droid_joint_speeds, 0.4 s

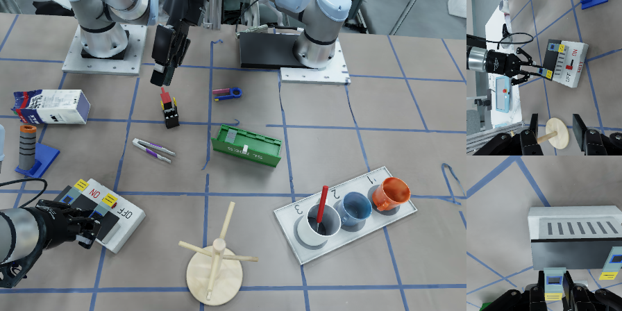R joints 85 -46 55 -72 -78 24, 669 -239 146, -43 26 -86, -52 -86 1, 25. L joints -127 -94 -111 -19 98 73, 456 -95 333, 64 -32 -70, -69 15 -70, 44. Camera 881 -1 772, -51 8 -86, 2 100 8

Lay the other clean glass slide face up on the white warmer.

[0.00, 0.00, 0.00, 0.00, 0.00, 0.00, 1.00, 0.00, 0.00, 0.00, 0.00, 0.00, 0.00, 0.49]
